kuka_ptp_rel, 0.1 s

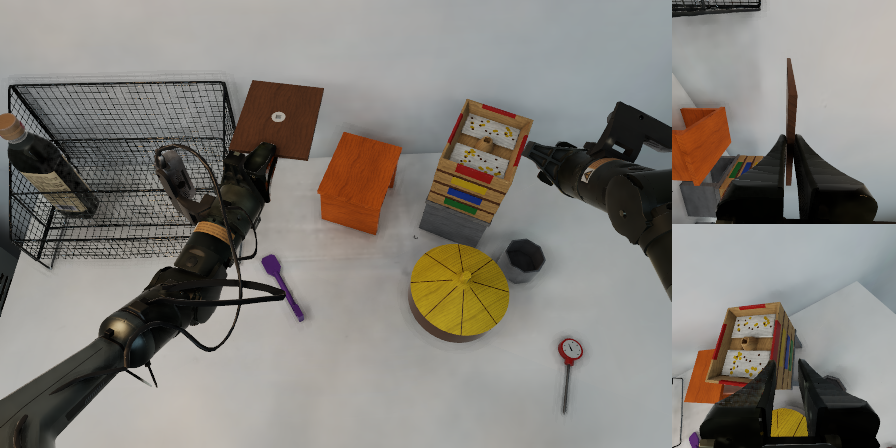R joints 0 79 -70 -7 38 32, 405 -308 273, 72 -5 -69, -35 -89 -29, 22. L joints -27 89 -49 -6 -36 -88, 433 89 286, 92 -40 -3, 2 -2 100, 6. Camera 25 15 792, 50 -3 -87, -5 -100 0

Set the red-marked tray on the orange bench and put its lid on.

R: PTP_REL {A1 1.61, A2 1.14, A3 0.91, A4 -4.09, A5 -1.65, A6 5.88}
R: GRIP(21.0)
L: PTP_REL {A1 0.99, A2 -0.51, A3 1.03, A4 0.77, A5 -0.28, A6 -0.62}
L: GRIP(0.0)
